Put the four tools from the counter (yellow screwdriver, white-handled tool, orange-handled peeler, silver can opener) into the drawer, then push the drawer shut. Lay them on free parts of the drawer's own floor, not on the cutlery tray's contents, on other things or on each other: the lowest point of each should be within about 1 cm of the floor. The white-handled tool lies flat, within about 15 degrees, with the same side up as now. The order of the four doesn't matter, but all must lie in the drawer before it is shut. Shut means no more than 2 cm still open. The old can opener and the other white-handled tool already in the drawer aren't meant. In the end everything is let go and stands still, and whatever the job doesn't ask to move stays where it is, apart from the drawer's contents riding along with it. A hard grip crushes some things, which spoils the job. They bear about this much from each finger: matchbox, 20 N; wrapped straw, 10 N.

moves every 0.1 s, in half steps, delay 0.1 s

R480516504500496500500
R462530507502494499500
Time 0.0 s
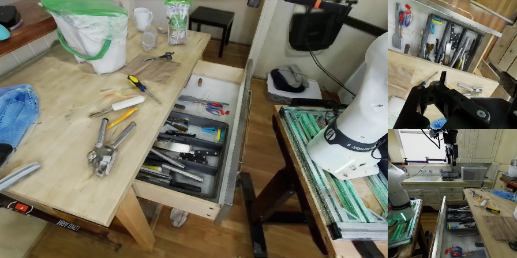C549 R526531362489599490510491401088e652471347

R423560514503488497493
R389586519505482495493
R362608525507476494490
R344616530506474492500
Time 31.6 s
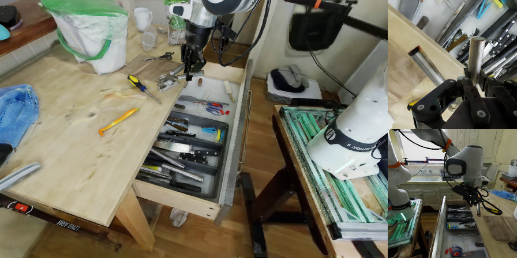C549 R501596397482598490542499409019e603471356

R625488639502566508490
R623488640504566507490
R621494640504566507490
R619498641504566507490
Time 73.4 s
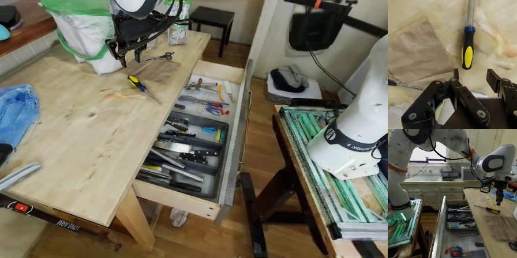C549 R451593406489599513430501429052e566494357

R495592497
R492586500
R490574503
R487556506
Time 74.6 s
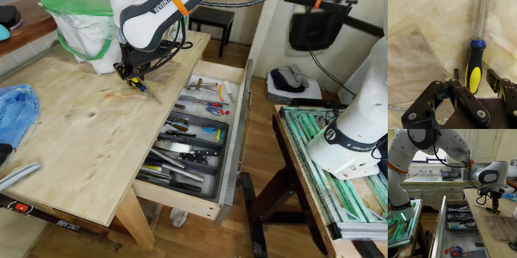C549 R452610405489599513431502428052e562499358

R490508501
R492504500
R492500502
R492498502
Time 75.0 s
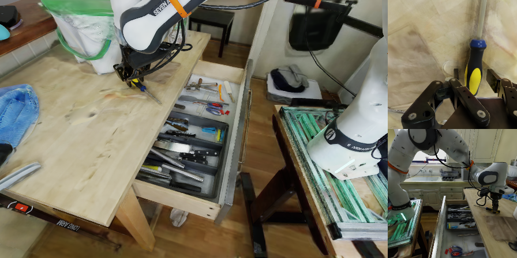C549 R451612405488598513431501428052e562500358

R495496504
hold
hold
hold
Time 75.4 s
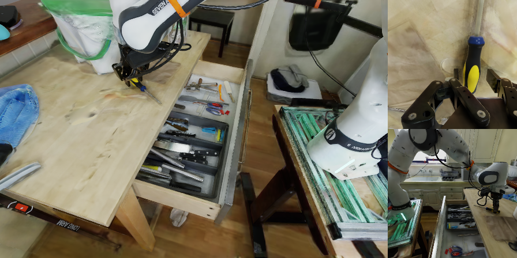C549 R450611405487598513431500428052e561500358

hold
hold
hold
hold
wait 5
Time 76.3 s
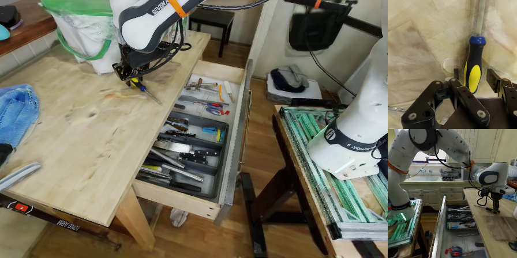C549 R450611406488598513431501428052e561500358

hold
R501500498500500500460
R499500498500500500460
R499500498500500500460
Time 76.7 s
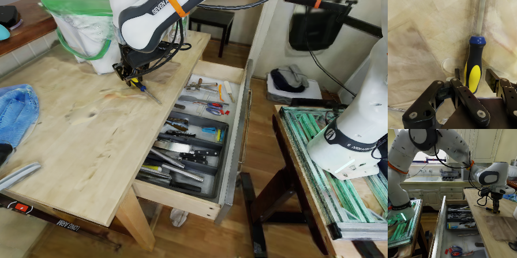C549 R450611406488598513431501428044e561500358

R499500498500500500461
R500500500500500500470
R500500500500500500472
R500500500500500500472
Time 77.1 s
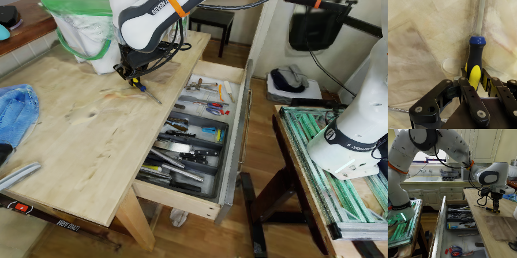C549 R450611406488598513431501428028e561500358

R500500500500500500472
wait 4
R502474499
R504448499500502500490
R532412497500524500490
R561386495500546500490
R597400491500570500490
R627428485500586500490
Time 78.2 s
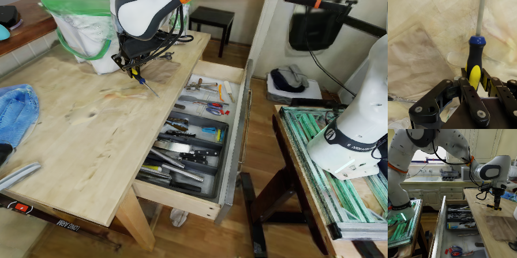C549 R453601407490598515423501437028e564496356

R648466480500596500490
R659490482502600499490
R662500483501600498490
R662500483502600499490
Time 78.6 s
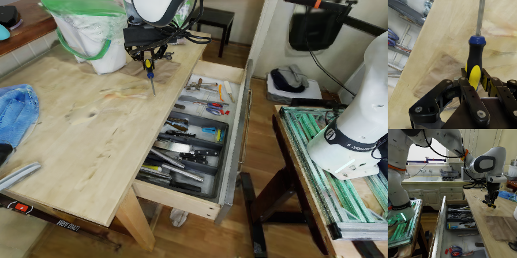C549 R469594405497599517402501478028e573486350

R660496483502600499490
R659494482502600499490
R659494480502600499490
R656494478502600501490
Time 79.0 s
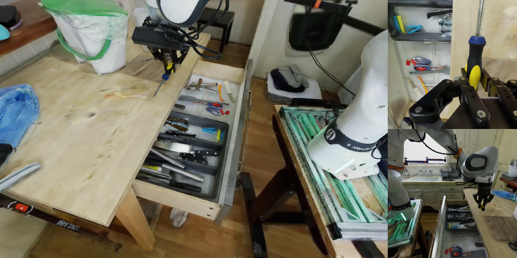C549 R489595404507598516404502529028e583479348

R655496476502600501490
R655496474502598501490
R653496475502598501490
R651496474502598501490
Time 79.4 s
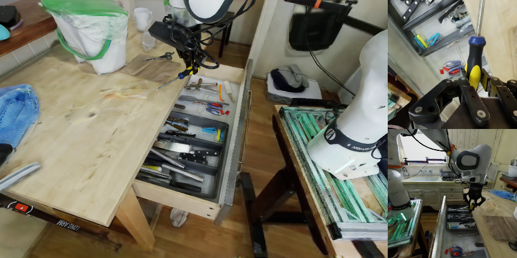C549 R508594402515598511431502572028e594473350

R651502474502598501490
R649506474502598501490
R647534483502596501490
R643558490502596501490
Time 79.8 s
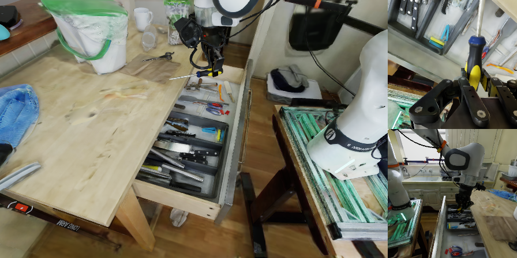C549 R525595400519598504469502595028e605470353

R614602507503576503490
R582640518505554505490
R545654520505532505490
R524660524504518501490
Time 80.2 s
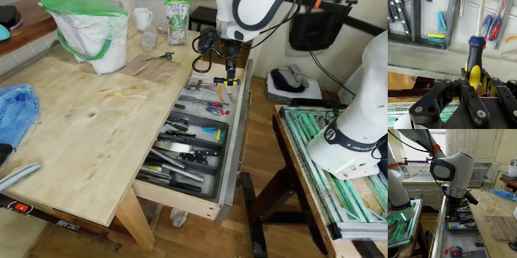C549 R542607402518598495512503599028e609470355

R510642526506508498490
R503626526
R500592523
R497564518
